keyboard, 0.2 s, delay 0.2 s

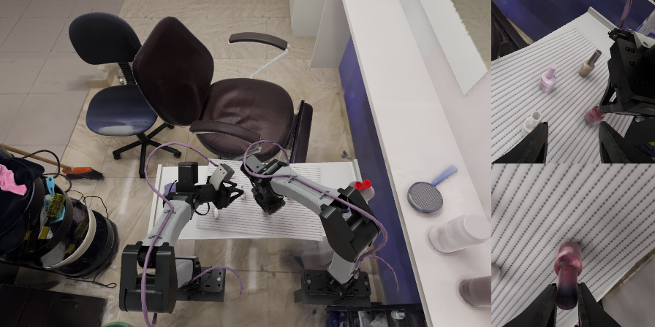R 54 889 315, 0 100 0, 56 0 -83, 15. L -47 826 351, 81 49 33, 53 -37 -76, 38. Camera 974, -2 88 48, 100 2 0

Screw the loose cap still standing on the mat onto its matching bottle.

R> z31 L> a10 f3 w2 k5 q4 j4 x1
